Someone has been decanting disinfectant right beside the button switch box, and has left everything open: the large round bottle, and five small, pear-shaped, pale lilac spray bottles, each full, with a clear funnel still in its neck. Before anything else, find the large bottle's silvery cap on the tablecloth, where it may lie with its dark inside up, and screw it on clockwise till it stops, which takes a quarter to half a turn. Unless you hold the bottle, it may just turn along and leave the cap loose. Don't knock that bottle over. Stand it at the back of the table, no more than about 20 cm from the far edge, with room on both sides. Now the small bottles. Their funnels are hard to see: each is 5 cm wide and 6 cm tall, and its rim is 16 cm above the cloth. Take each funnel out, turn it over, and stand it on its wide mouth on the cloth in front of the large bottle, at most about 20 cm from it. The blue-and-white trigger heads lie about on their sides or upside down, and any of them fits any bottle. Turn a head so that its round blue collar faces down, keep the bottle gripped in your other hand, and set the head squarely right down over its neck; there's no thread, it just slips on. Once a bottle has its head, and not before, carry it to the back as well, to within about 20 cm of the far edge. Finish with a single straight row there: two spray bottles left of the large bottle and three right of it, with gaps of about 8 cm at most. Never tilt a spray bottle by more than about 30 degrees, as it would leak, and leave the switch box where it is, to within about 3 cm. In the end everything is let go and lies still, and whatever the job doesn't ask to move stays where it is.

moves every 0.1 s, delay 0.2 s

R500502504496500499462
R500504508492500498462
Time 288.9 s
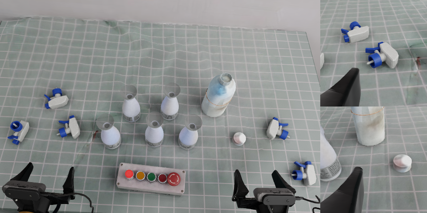C564 R566680288491530595599515504093 L434680290507533594600500492100

R499506515488500497476
R499505520486500496495
R499507525485499495500
R499509527484499494500
R499510529484498494500
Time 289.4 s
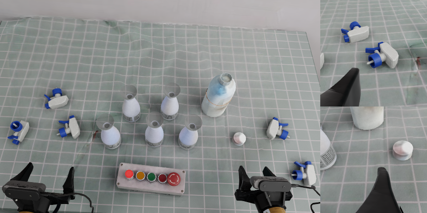C564 R566685294492551586599513501062 L434680290507533594600500492100

R499511530484498493500
R500513531483498493500
R501516532482498493500
R502517531483499494500
R503517526484499495500
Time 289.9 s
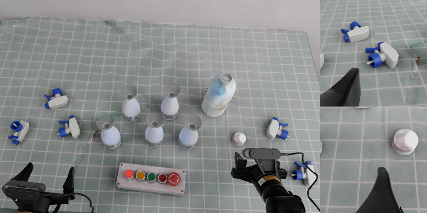C564 R566691306495572569600506501062 L434680290507533594600500492100

R503516521486499496500
R503510512491499497500
R503508510492499498500
R503507509493499498500
R502508509493499498500
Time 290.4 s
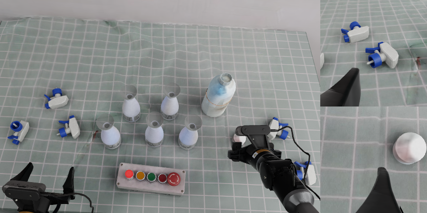C564 R567697312497582557600503502062 L434680290507533594600500492100

R502507508494499498500
R502506507494500498500
R503506507494500498500
R503506507494500498500
R503505506495499498500
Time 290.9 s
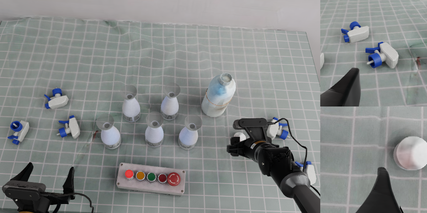C564 R567700316497587549600502502062 L434680290507533594600500492100

R503503504497500499500
R503501501
R502501500
hold
hold
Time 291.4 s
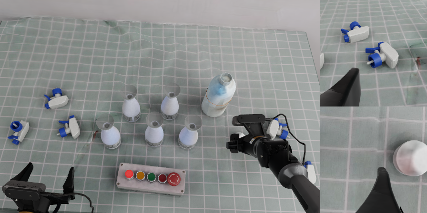C564 R568701317498589546600501502062 L434680290507533594600500492100

hold
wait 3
R500507505
R500513508499499499500
R500516511
R500509510
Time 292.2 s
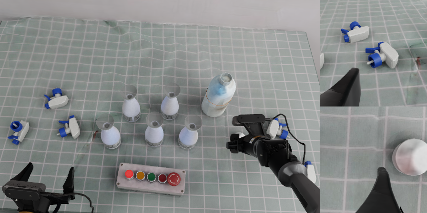C564 R568704318498590543600501502062 L434680290507533594600500492100

R500507510
R499506509503500500500
R499506509
R499506508
R499506507
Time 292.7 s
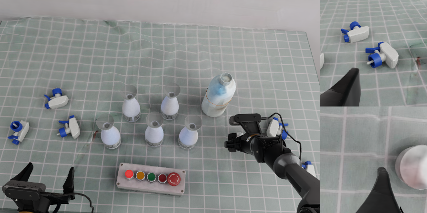C564 R568708320499590543600500504062 L434680290507533594600500492100

R499506507
R499506507
R499503506
R499500505
R499498504
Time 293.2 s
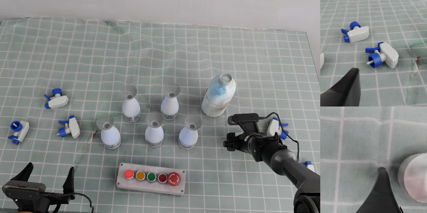C564 R568711321499590543600499504062 L434680290507533594600500492100

R499498503
R499498503
R499498503
R499498502502501501470
R499499501501500501470
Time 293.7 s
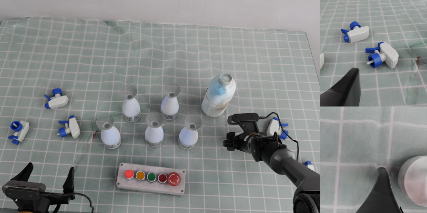C564 R568711322499590544600500503062 L434680290507533594600500492100

R500500500500500501483
R500500499500500500493
R500500500500500500493
R500500499500500500493
hold
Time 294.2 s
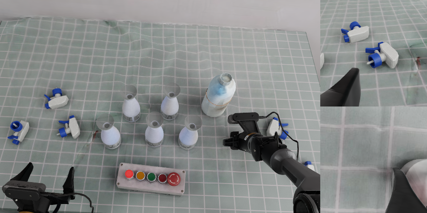C564 R568710323499589545600500503040 L434680290507533594600500492100

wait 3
R500494499
R501487499
R500476500
R499467501
R495454509
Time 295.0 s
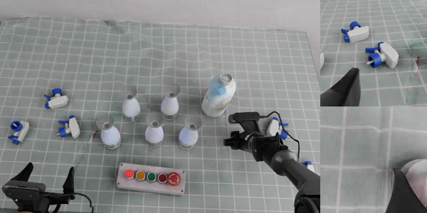C564 R568707322498589546600500503040 L434680290507533594600500492100

R491446514
R488441517
R487440517498500500490
R487440517
R487440517498500499504
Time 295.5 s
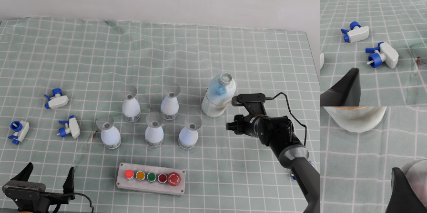C564 R565686329498588547600501504039 L434680290507533594600500492100

R487443518
R486447519497500499490
R482455524
R477461529498500499504
R480480525
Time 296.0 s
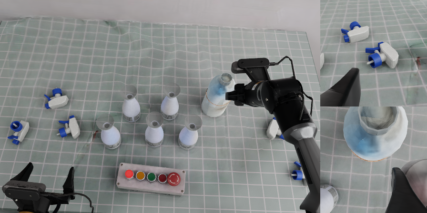C564 R558659341496588547600501506039 L434680290507533594600500492100

R486494518498500499490
R491504511
R493505509498501499504
R494503507
R496502506499501499490
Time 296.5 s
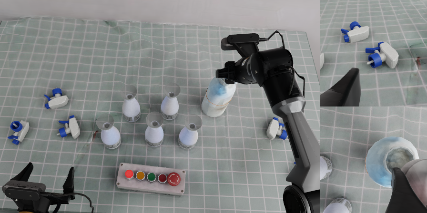C564 R552657349496588547600501507039 L434680290507533594600500492100

R497502505
R497502505498501499504
R496503506
R497502504498501499490
R499502502
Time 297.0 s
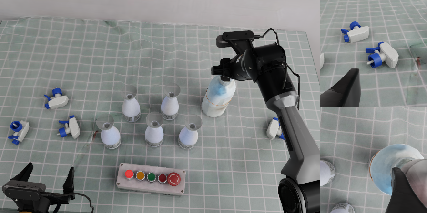C564 R550658351496589546600501507039 L434680290507533594600500492100

R501501500499501499504
hold
R501500499499501499490
R500504499503501499490
R500508499506500499504
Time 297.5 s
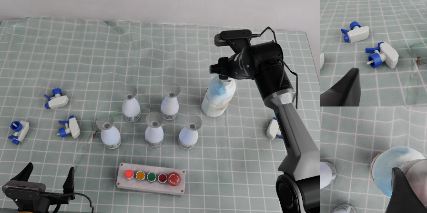C564 R550658352496589546600501507039 L434680290507533594600500492100

R499510499506500500500
R499507501505500500500
R499504501503500500490
R500504501
R500505501502500500504
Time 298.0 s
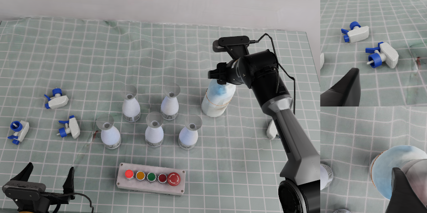C564 R550662351497587549600499506039 L434680290507533594600500492100

R500506500
R499507500
R499506499501500501490
R499503499
R499501499501500501504
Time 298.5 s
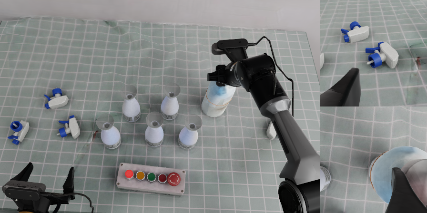C564 R550665351498587550600499507039 L434680290507533594600500492100

hold
hold
R500501499501500501521
R500500499501500501521
R500500499500500500513
